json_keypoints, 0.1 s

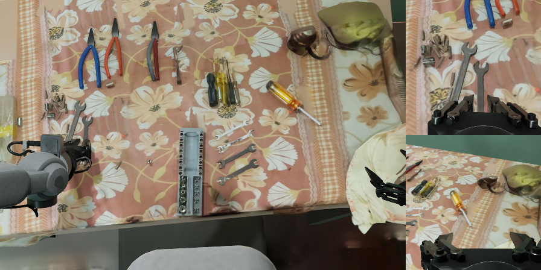R 294 -443 182, 72 31 -61, 39 -92 -1, 89. L 410 252 19, 50 -5 -87, -8 -100 0, 23. Camera 112 -40 1167, 25 -1 -97, -5 -100 0
{"right": {"points": [206.5, -481.0, 256.0, 272.2, -393.1, 182.8, 314.8, -493.8, 181.8]}, "left": {"points": [350.0, 257.1, 122.6, 407.9, 229.9, 18.8, 411.6, 273.2, 18.6]}}

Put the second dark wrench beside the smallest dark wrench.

{"left": {"points": [351.6, 257.5, 114.9, 409.6, 230.0, 11.1, 413.4, 273.9, 11.0]}}
